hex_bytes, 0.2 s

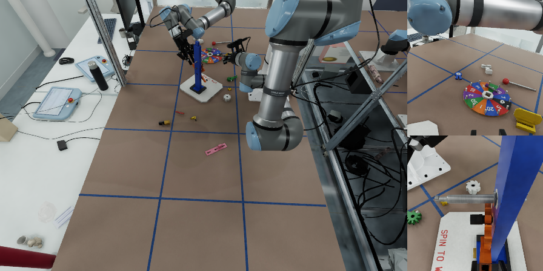R -73 818 1139, 47 79 -39, -65 1 -76, 27. L 148 777 1137, -33 46 83, 88 -17 45, 28. Camera 1006, 0 82 57, 100 0 0

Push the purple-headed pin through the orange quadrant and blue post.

8088017AD800800800B0F800800800800800800AEC
